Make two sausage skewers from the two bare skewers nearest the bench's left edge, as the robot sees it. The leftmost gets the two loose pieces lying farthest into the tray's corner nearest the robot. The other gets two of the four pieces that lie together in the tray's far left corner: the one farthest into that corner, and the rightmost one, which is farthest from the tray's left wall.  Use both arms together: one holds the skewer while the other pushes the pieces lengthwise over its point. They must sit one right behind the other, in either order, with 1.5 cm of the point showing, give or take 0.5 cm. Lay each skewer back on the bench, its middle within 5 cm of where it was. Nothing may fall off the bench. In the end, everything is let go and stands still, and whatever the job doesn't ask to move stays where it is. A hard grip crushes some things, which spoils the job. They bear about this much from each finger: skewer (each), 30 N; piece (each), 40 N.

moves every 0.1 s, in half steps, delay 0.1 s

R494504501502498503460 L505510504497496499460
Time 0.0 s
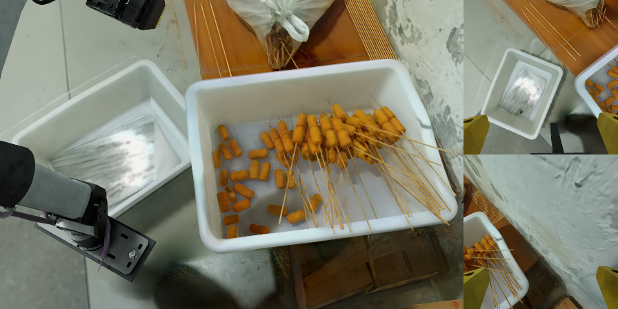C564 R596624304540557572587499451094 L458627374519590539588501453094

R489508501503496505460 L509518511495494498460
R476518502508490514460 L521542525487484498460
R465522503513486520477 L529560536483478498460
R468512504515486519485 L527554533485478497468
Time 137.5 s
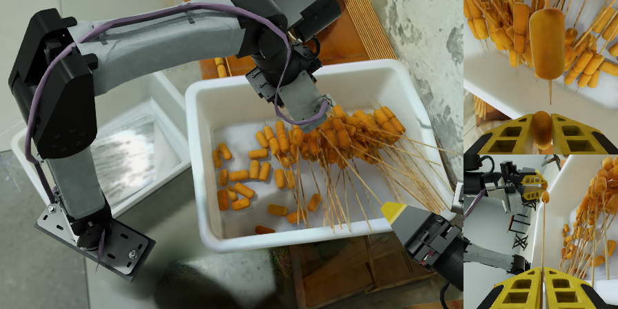C564 R553655305432517572539591514002 L526662357534593514420536452014

L493508499
L495504498
hold
hold
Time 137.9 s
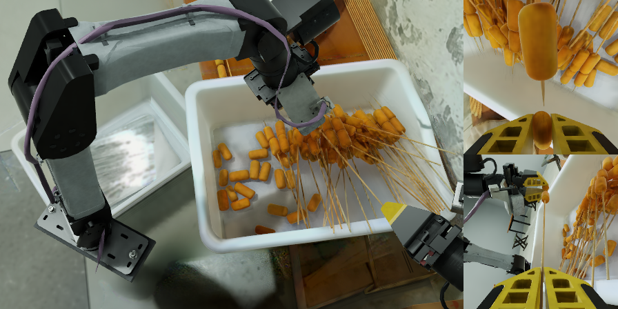C564 R553655305432517572539591514002 L525663357532594515420535451014

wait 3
L501502497
L503500496
L502502492
L505500488
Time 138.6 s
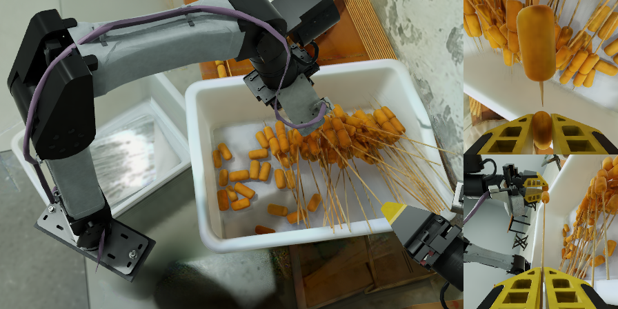C564 R553655305432517572539591514002 L525663357532594515420535451014

L507500487
L510498485
L513496482
L516496475
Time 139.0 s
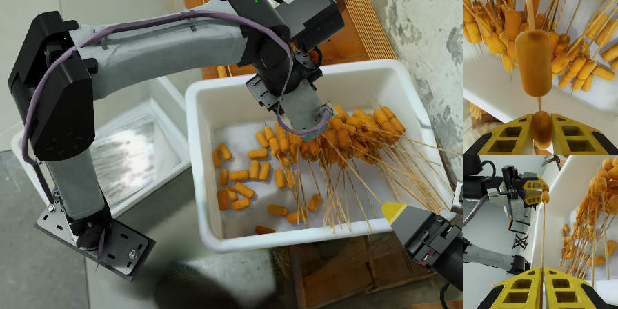C564 R553655305432517572539591514002 L526663354532594515419535452014

L518494471
L518494471
L514492481
L515492485
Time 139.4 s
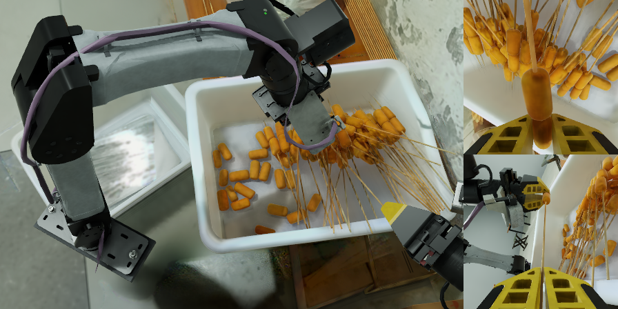C564 R553655305432517572539591514002 L528663349531594515419534452014

L515490485
L516490484
L518490483
L518488488
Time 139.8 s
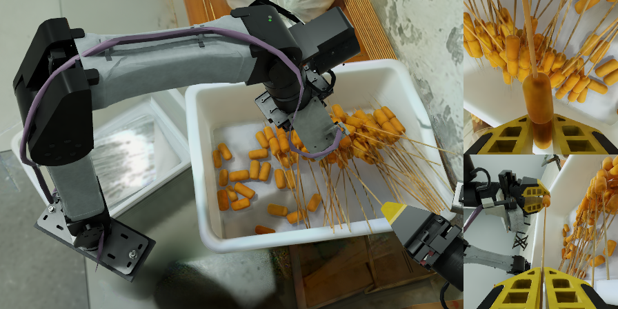C564 R553655305432517572539591514002 L529663347530594516420534451014

L520488487
L522490486
L520490487
L518492492
